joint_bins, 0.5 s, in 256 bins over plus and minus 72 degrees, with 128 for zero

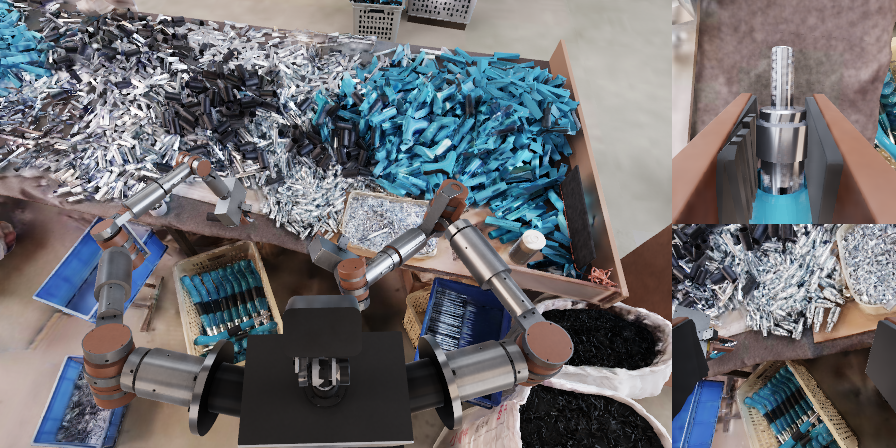R joints -7 100 17 -111 29 123 133, 356 -13 267, 80 19 -57, -21 -80 -56, 72. L joints -148 -59 154 -60 101 -75 -117, 576 289 43, -4 -26 -96, -99 11 2, 17. Camera -149 -18 1222, 51 -1 -86, -2 -100 0

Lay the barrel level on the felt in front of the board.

133 128 124 129 134 125 134 255 136 125 116 127 139 125 128 0
